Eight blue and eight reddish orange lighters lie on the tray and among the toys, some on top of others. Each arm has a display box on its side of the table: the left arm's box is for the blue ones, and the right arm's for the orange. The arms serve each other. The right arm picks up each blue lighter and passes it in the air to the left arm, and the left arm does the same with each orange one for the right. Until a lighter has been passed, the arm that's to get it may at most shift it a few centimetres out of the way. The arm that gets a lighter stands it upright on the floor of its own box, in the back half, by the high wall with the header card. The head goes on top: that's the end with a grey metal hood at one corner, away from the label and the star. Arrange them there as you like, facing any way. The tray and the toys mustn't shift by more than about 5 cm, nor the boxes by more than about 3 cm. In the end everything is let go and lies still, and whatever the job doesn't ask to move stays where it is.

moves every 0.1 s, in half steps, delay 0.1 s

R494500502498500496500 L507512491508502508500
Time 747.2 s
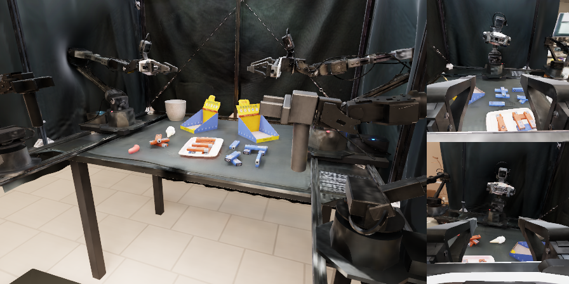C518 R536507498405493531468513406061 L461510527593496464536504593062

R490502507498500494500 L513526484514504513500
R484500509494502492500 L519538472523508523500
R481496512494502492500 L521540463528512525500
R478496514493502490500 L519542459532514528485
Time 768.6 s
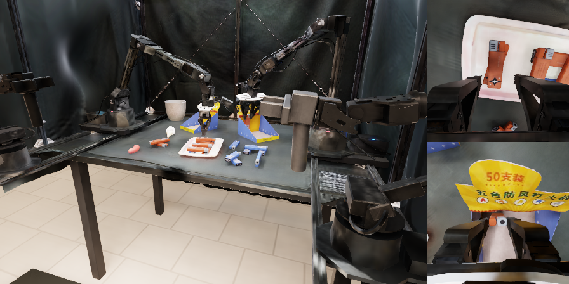C518 R543568543484593532410499456025 L493576506502600499502501600045

R500516504 L495536504
R498514505 L495538504
R500514504 L495538504
R500510504 L495532504
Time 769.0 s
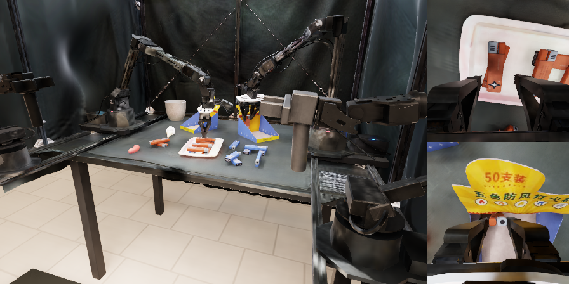C518 R542569543484594532410500456025 L493579506502600499502501600045

R500506504 L495524504
R501504502 L493520505
R498504501 L495520504
R498504501 L495522504
R498504501 L497520503
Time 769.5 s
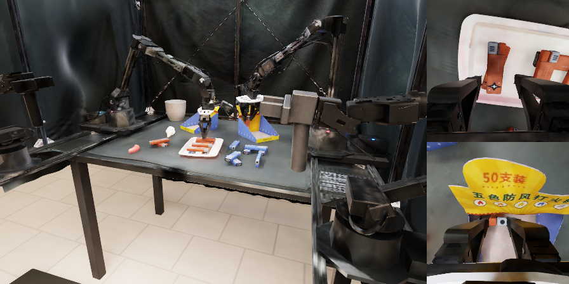C518 R543570544484594531410500456025 L493580506501600499502501600045

L497516503
L499508503
L499504503
hold
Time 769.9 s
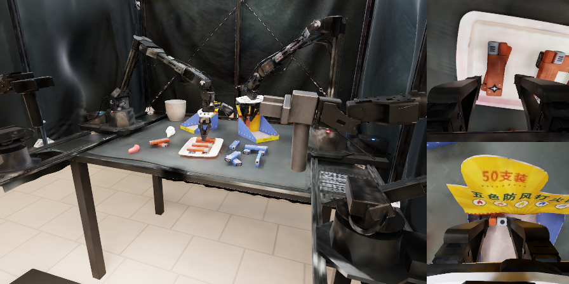C518 R543571544485594531410500456025 L492582506500600500501500600045

hold
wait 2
R501500502500500500514 L500500500500500500460
R500500500500500500511 L500500500500500500460
R500498500500500500508 L500500500500500500468
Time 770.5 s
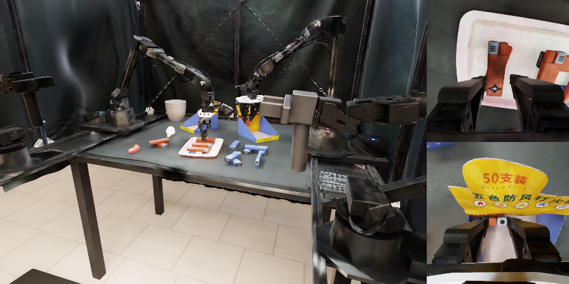C518 R542571544484594531410500456034 L492582506500600500501500600024

L500500500500500500477
L500500500500500500477
L500500500500500500477
R503482497 L500480500
R504464494 L500458500
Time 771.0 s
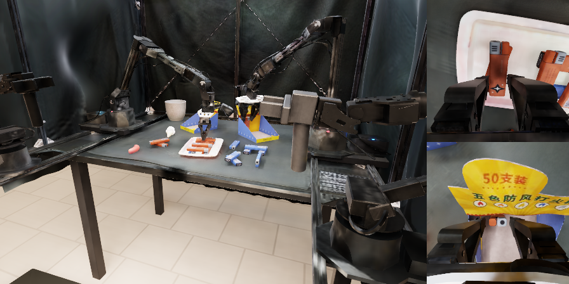C518 R543570544485594531410500456034 L492582506500600500501500600024

R508442483501500502511 L504432500495502493490
R512428473503500501511 L515404500494504485490
R508418457503494503507 L524400500488506472490
R498416444505486507500 L527410506487508464490
